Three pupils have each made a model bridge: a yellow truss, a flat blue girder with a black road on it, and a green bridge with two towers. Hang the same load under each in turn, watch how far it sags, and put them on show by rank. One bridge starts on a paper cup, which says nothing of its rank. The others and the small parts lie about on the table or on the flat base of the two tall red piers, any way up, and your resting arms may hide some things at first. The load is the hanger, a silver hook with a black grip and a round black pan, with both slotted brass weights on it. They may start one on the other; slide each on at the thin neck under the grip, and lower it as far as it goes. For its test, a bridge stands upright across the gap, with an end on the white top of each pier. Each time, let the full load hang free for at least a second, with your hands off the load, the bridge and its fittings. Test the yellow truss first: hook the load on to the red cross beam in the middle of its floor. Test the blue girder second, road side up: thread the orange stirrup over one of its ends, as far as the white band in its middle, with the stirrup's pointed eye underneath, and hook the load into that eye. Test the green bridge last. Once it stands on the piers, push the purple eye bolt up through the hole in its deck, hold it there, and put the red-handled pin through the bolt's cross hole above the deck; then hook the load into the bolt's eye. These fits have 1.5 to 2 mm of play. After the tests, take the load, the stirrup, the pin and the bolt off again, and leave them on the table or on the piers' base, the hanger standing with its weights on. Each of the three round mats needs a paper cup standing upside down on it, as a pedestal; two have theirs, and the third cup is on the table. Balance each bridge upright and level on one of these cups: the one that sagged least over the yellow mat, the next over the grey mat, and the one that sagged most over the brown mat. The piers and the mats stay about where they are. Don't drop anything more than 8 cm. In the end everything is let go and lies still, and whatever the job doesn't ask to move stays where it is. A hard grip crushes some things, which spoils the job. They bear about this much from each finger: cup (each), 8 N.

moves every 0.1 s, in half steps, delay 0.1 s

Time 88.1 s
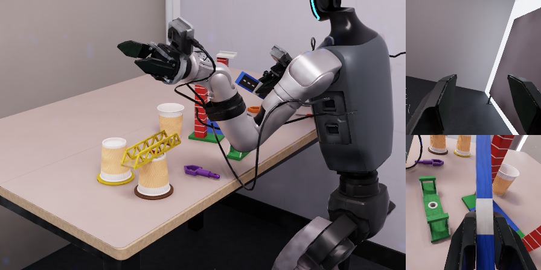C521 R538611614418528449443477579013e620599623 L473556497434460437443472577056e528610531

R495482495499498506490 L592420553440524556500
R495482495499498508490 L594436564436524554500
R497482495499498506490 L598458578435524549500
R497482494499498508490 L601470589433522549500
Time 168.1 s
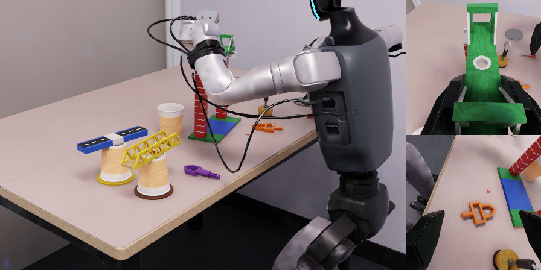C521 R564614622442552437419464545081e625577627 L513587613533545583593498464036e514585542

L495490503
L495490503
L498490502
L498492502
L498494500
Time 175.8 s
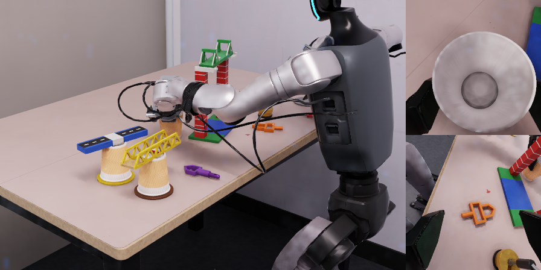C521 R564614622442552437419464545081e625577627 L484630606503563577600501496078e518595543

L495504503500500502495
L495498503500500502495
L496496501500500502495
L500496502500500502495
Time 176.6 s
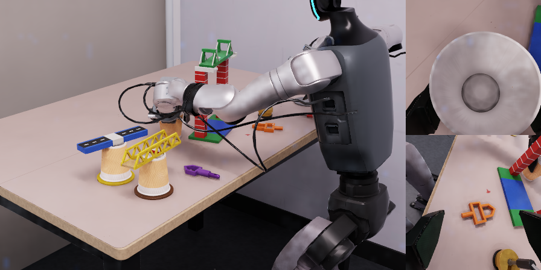C521 R564614622442552437419464545081e625577627 L484631607502563577600501496068e518595544

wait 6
L500500500500502500495
L500500500500500500495
L500500500500500500495
L500502500
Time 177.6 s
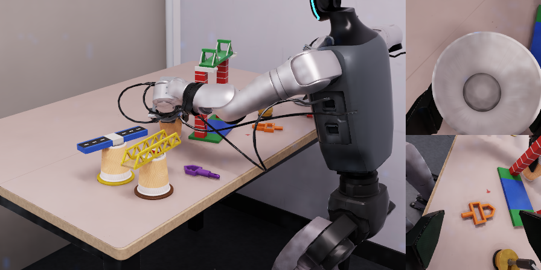C521 R564614622442552437419464545081e625577627 L484631607502564577600502496064e518595544

hold
hold
hold
hold
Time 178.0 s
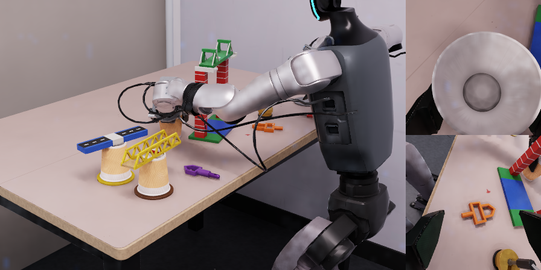C521 R564614622442552437419464545081e625577627 L484631607502564577600502496064e518595544

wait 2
L496484497
L492468497
L487462490499504504500
L486462486499508510500
L482466469497516522500
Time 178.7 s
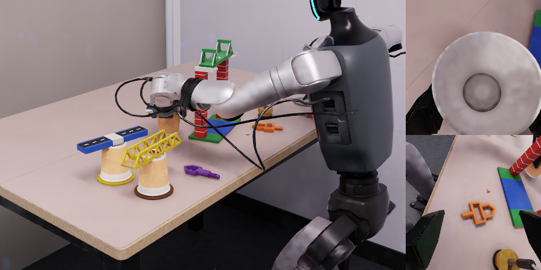C521 R564614622442552437419464545081e625577627 L482627606502564577600502495064e517593543

L480466457494524531500
L482464455495528538500
L488470456495530538500
L495470461497532538500
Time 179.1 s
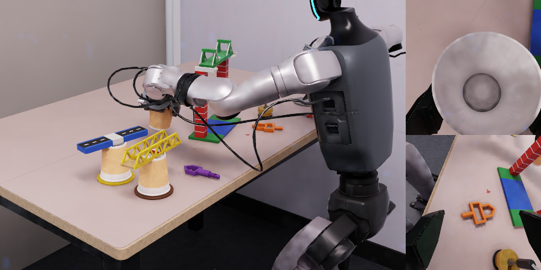C521 R564614622442552437419464545081e625577627 L478622599500567574597517485064e515590539

L497470463497532536500
L502470468499532536500
L504472470499530536500
L510474471501530536500
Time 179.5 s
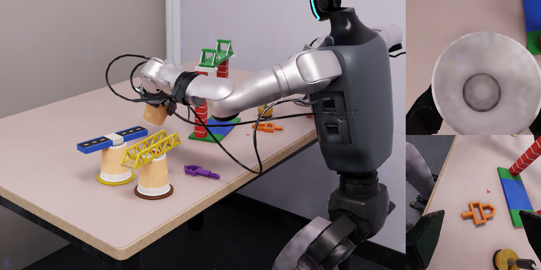C521 R564614622442552437419464545081e625577627 L477616592499568573586539466064e515589531

L513472476503530537500
L517470478505532537500
L519470480505532537500
L523474481505532537500
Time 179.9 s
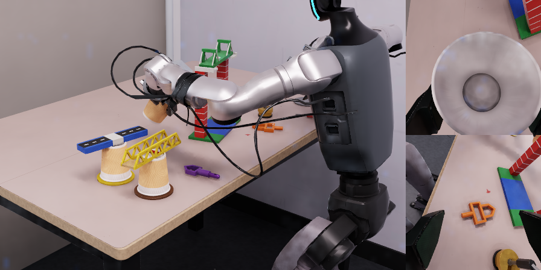C521 R564614622442552437419464545081e625577627 L480613587498568573568555451064e516588525

L527478482505532537500
L530480484507532537500
L532480484507532535500
L534484485507532535500
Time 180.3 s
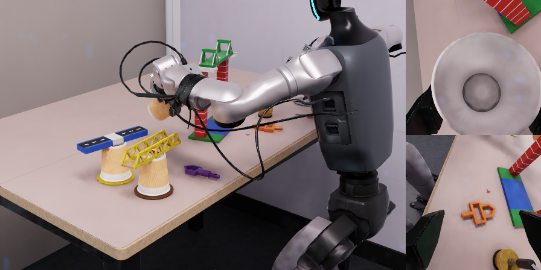C521 R564614622442552437419464545081e625577627 L484611584497567574544568441064e518587518

L536486485505532535500
L538490485505534535500
L540490487505534535500
L542496488505534535500
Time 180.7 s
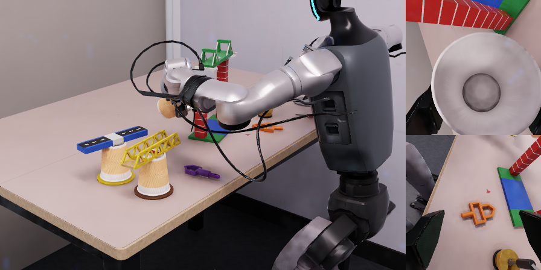C521 R564614622442552437419464545081e625577627 L491610581499565576518575436064e520586513

L542498486505532535500
L542500488503532535500
L542500488503532535500
L544504490501534535500
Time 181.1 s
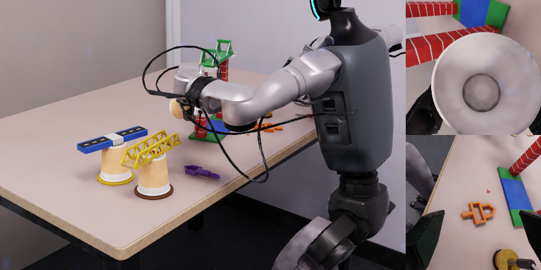C521 R564614622442552437419464545081e625577627 L499611579502564577490577437064e523585508

L544506490501534535500
L542508492499534534500
L542510490499532534500
L542512492497532536500
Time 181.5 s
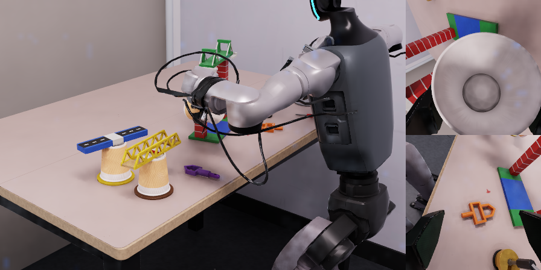C521 R564614622442552437419464545081e625577627 L507613578506564576463572442064e525585506

L541514494497532536500
L539514497497534534500
L538518499496532532500
L538522501494532531500
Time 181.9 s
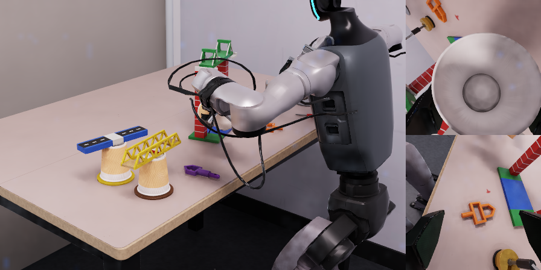C521 R564614622442552437419464545081e625577627 L514616577508567574441563450064e526586504

L540524502492532531500
L540526506492532531500
L539528507490532531500
L537530511490532531500
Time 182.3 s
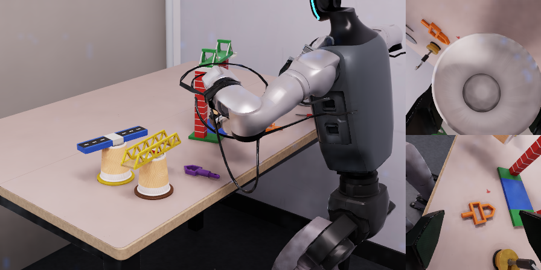C521 R564614622442552437419464545081e625577627 L522619579509571570419546464064e525589506

L537532513488532531500
L534534517486532530500
L533534521486532530500
L533536525484530530500
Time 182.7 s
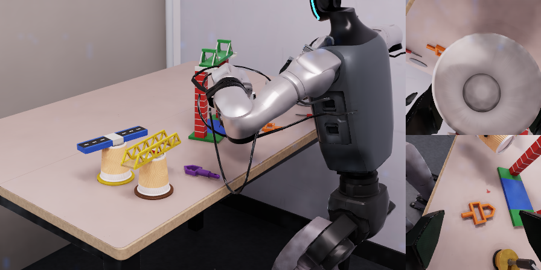C521 R564614622442552437419464545081e625577627 L528622584508575565406527481064e522593513

L532538529484530530500
L528538532484528526500
L522538531485526524500
L513532526485518520500
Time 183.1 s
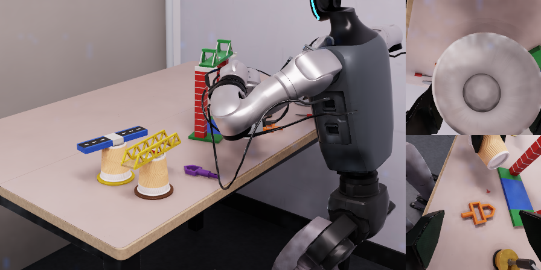C521 R564614622442552437419464545081e625577627 L534626591506580560400509499064e519596525

L507526519488514516500
L503518506493506507500
L500512500
L496506497
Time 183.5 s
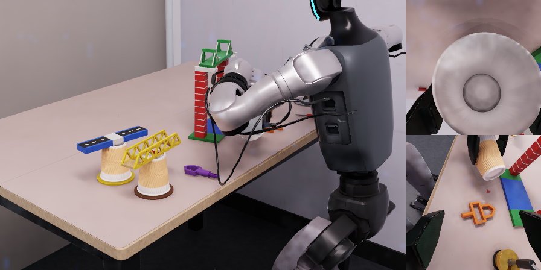C521 R564614622442552437419464545081e625577627 L536629595504583555400500508064e518597533

L499506496
L501506496
L501506496
hold
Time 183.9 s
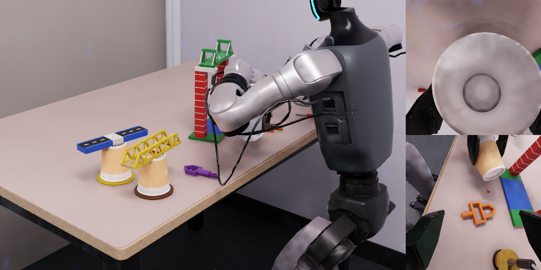C521 R564614622442552437419464545081e625577627 L535630594504583555400500507064e518597533

hold
hold
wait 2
L498508500
L498514500
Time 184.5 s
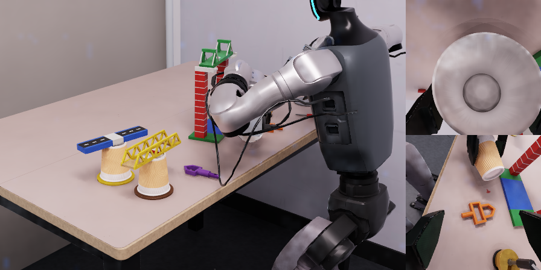C521 R564614622442552437419464545081e625577627 L535631594504583555400500507064e518597532

L498518502
L499516504
L500516502
L500516502
